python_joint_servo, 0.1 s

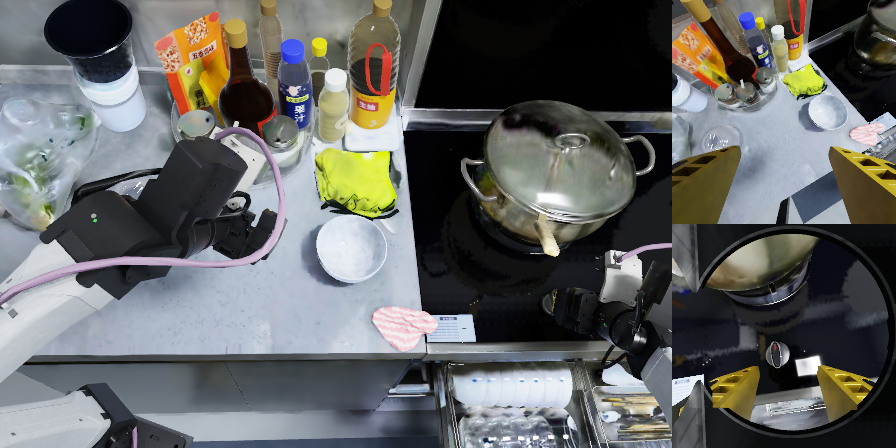R joints -6 100 60 -16 -11 -14, 423 -319 81, 57 14 -81, 20 -98 -3, 61. L joints -25 69 74 -53 -14 -9, 305 211 276, 68 -5 -73, -15 -99 -8, 87. Camera 4 10 881, 46 11 -88, 32 -95 5
right.servo_j([-0.102, 1.739, 1.047, -0.286, -0.197, -0.236])
right.gripper.move(0.061)
left.servo_j([-0.441, 1.204, 1.284, -0.932, -0.251, -0.162])
left.gripper.move(0.087)

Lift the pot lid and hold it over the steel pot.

right.servo_j([-0.128, 1.673, 1.117, -0.301, -0.233, -0.264])
right.gripper.move(0.065)
left.servo_j([-0.595, 1.204, 1.180, -0.723, -0.417, -0.252])
left.gripper.move(0.083)
